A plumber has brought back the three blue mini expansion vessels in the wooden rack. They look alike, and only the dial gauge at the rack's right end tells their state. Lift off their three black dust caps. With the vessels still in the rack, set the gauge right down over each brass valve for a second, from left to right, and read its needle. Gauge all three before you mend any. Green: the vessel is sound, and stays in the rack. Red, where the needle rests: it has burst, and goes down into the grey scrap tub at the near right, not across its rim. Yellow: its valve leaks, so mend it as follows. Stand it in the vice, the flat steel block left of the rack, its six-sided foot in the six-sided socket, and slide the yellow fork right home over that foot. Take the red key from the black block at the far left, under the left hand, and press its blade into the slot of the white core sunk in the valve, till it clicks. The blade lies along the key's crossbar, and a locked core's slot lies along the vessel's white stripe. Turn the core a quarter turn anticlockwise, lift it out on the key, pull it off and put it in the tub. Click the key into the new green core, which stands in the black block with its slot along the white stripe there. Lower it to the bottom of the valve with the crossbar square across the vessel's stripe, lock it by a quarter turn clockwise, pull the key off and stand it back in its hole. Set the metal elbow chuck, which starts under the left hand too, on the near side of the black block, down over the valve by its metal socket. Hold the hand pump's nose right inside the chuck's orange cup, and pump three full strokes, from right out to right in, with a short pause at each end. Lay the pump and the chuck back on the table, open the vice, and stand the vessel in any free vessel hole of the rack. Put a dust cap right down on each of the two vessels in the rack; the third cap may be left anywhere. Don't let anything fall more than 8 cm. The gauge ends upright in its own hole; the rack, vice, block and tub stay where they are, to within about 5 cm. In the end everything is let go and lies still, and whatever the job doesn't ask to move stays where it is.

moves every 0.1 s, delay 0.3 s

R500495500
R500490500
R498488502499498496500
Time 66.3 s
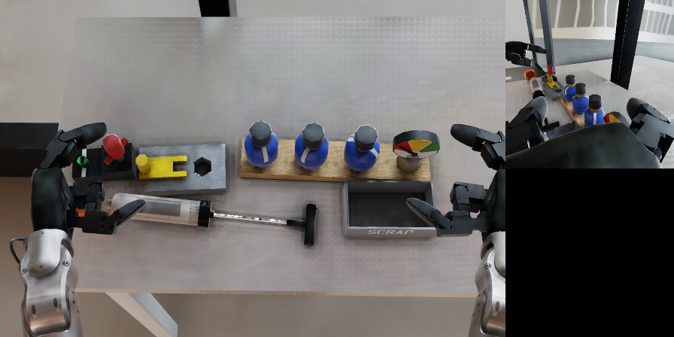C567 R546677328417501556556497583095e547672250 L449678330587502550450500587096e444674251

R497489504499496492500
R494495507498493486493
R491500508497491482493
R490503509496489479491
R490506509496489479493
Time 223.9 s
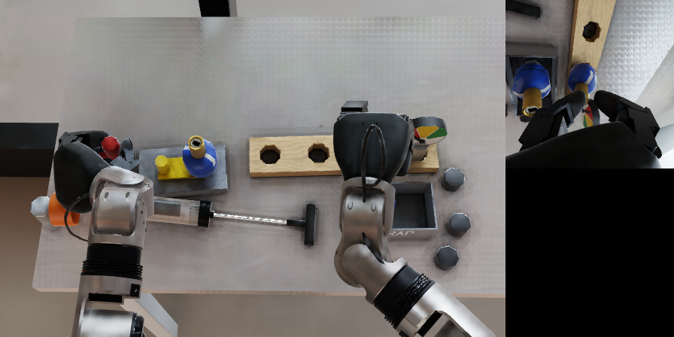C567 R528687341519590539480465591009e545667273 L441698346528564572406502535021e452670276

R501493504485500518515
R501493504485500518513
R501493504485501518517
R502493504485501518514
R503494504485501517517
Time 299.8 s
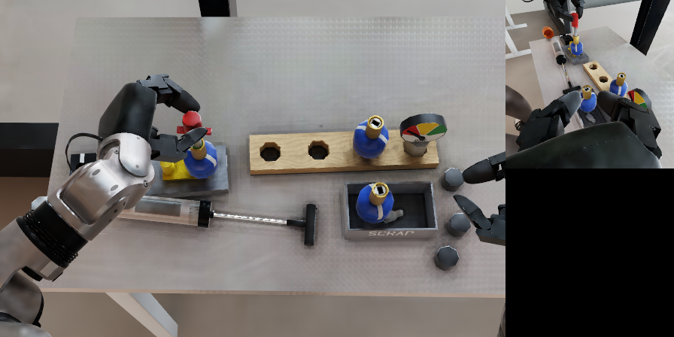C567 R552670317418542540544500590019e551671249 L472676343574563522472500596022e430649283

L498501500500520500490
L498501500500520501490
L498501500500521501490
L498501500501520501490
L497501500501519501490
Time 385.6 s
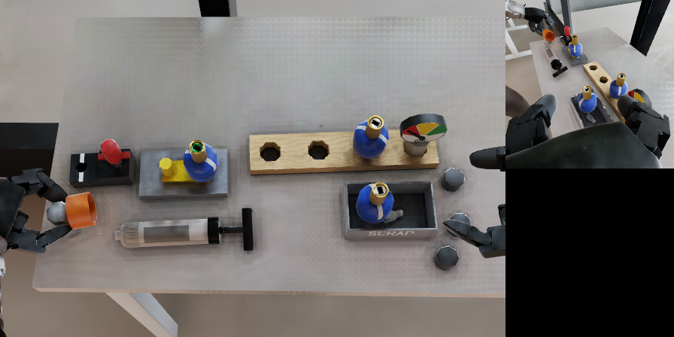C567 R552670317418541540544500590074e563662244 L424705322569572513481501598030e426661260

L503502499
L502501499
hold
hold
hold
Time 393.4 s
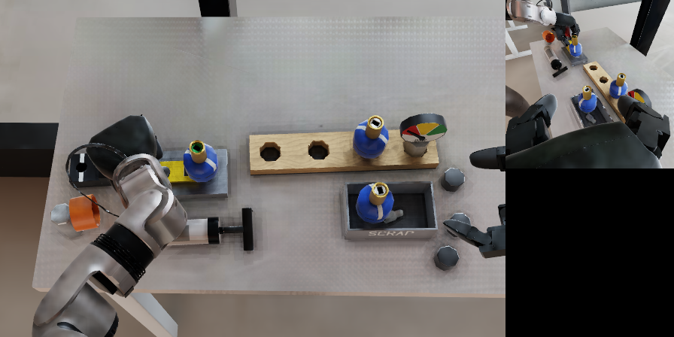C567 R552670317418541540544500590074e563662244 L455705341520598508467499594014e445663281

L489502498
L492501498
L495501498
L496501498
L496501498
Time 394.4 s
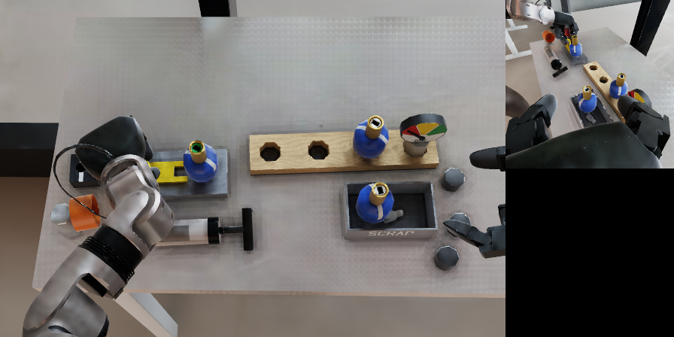C567 R552670317418541540544500590074e563662244 L452705341521597508467500594014e443663280

L498501499
L498501499
L498501499
L498501499
L498501499
L498501499
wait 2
L499501500500499500519
L499501500500500500519
L500500500500500500514
L504497503501502500510
L510494507503504499508
L509494506503503499506
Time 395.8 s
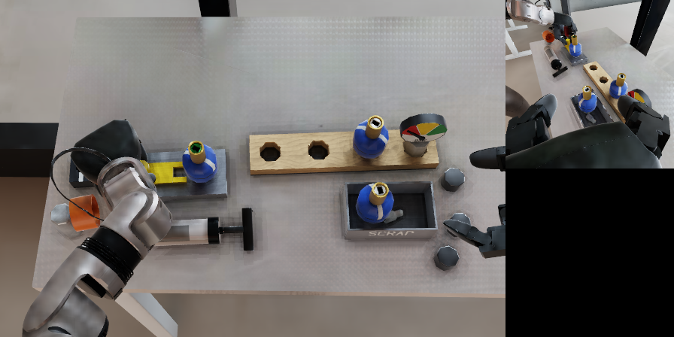C567 R552670317418541540544500590074e563662244 L449707339519598506463502593020e443663280

L506496504502503499505
L504497503501502500505
L502498502501501500505
L500490501500500500505
L499482500500500500505
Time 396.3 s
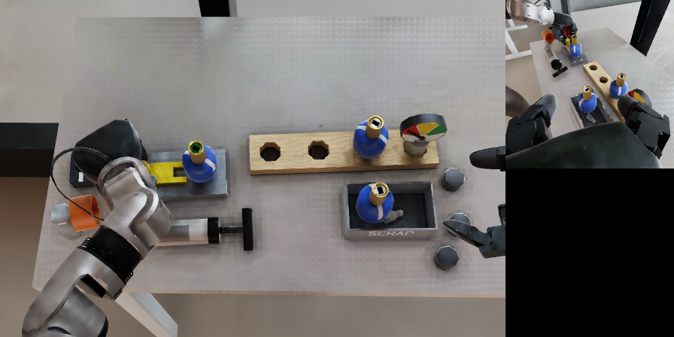C567 R552670317418541540544500590074e563662244 L451706340520598507465501594023e442663280

L502464500500502499507
L505452499500505498507
L513457499500511495509
L521469498500517491508
L526483498499520489508
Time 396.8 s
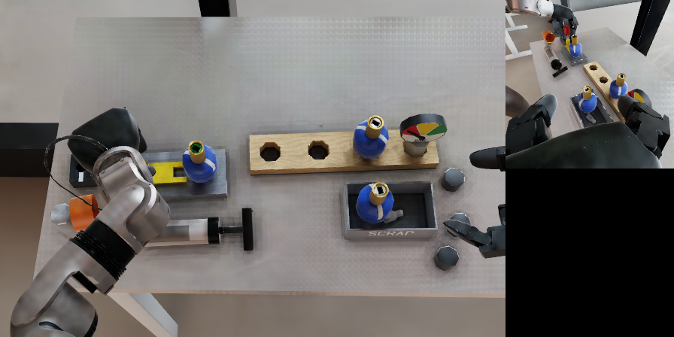C567 R552670317418541540544500590074e563662244 L451697341521597507467500594025e440660281

L527487500500521488507
L526490501501521488509
L525491502501521488508
L515495501500513491507
L512496501500511492509
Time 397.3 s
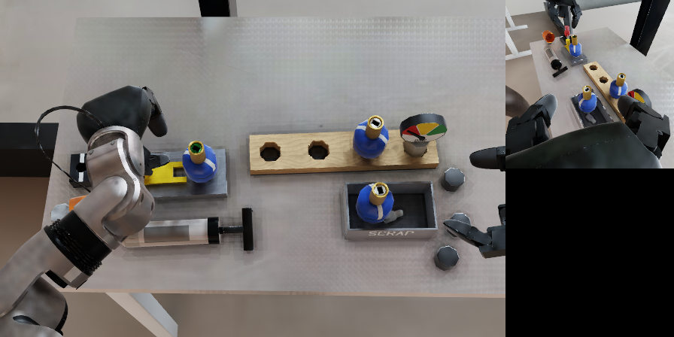C567 R552670317418541540544500590074e563662244 L461686340534594500492503600029e434655282

L511496502501511492508
L512496501500512492507
L507497501500507494506
L506498501500506495506
L507498502500506495506
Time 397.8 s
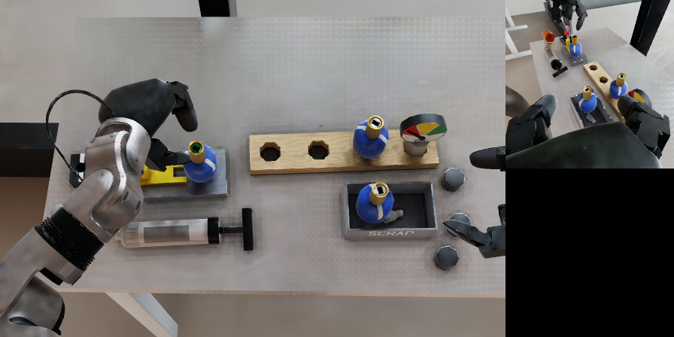C567 R552670317418541540544500590074e563662244 L469685341544590491516502599034e434654282

L507498502500505495506
L505500502500503496506
L502503502500501497505
L501505502500500498505
L500504501500500498505
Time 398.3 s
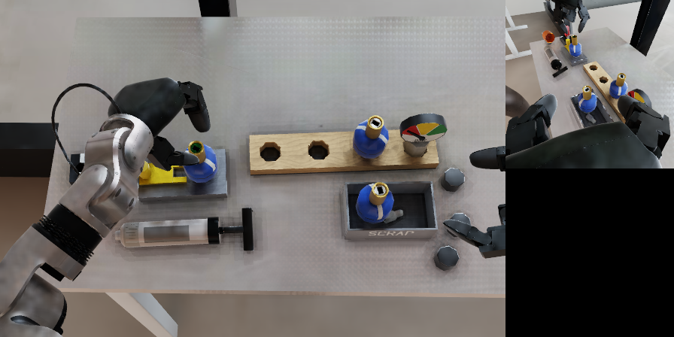C567 R552670317418541540544500590074e563662244 L472685341547587486526501597035e434654282

L499502500500500498505
L499500500500499499505
hold
hold
hold
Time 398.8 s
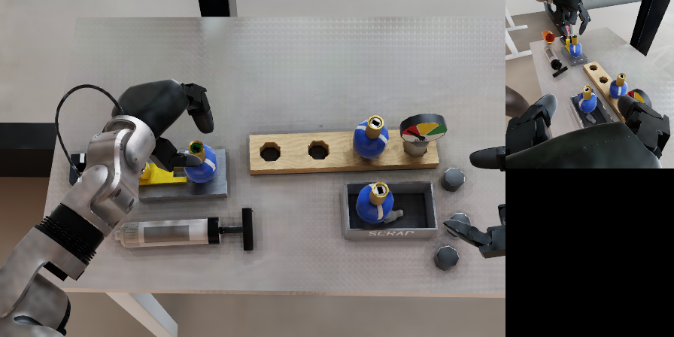C567 R552670317418541540544500590074e563662244 L473687341548587486528500596036e435655283

hold
L498505501
L498510501
L498513501499500498500
L499508501
L499507501
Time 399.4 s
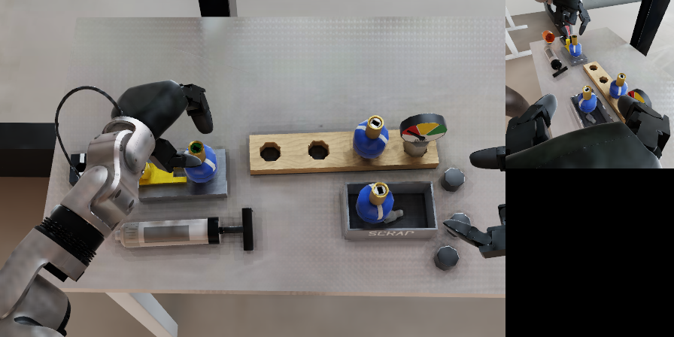C567 R552670317418541540544500590074e563662244 L472688341548586486527500596036e435655282

L500507500
L501509500
L501509499
L500510499
L500508499
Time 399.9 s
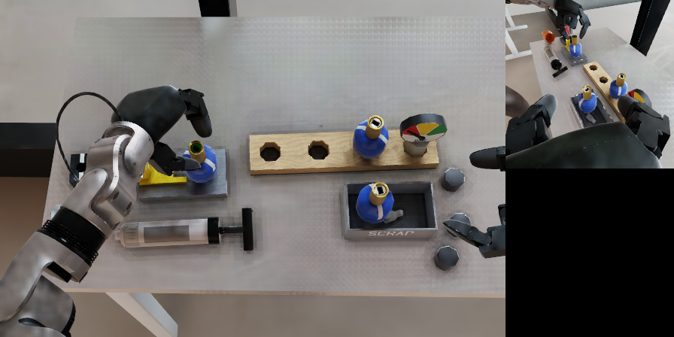C567 R552670317418541540544500590074e563662244 L472691341550586486527500596036e436657282

L500505499
L500502499
L501502499500500501470
L501502499500500501470
L501502499500500501478
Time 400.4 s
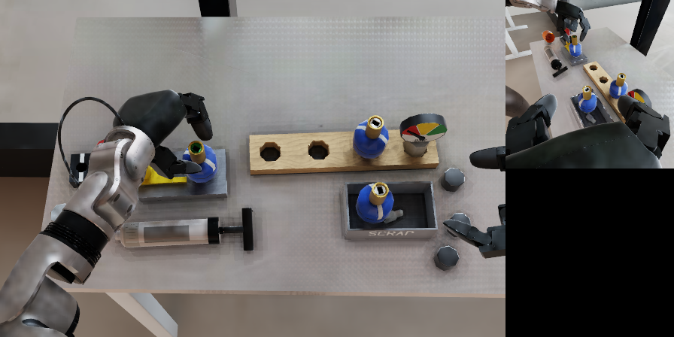C567 R552670317418541540544500590074e563662244 L472694341550585486526500597036e436657282

L501501499500501501491
L500501499500500500491
L500501499500500500491
hold
hold
